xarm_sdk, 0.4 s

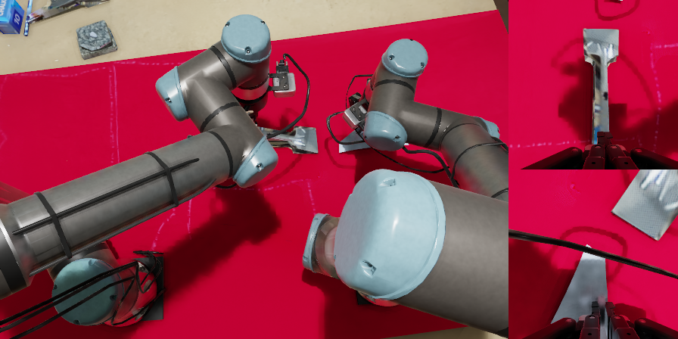R 358 -301 42, 0 0 -100, 87 50 0, 9. L 350 -16 144, 0 0 -100, -100 0 0, 1. Camera -14 -5 945, 30 -1 -95, -7 -100 -1
right.set_servo_cartesian([358.4, -300.8, 41.7, -179.8, -0.1, 119.8])
right.set_gripper_position(84)
left.set_servo_cartesian([350.2, -15.7, 144.1, 179.8, 0.3, -90.1])
left.set_gripper_position(6)

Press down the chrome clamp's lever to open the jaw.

right.set_servo_cartesian([366.7, -274.4, 42.3, -179.8, -0.1, 105.5])
right.set_gripper_position(0)
left.set_gripper_position(2)
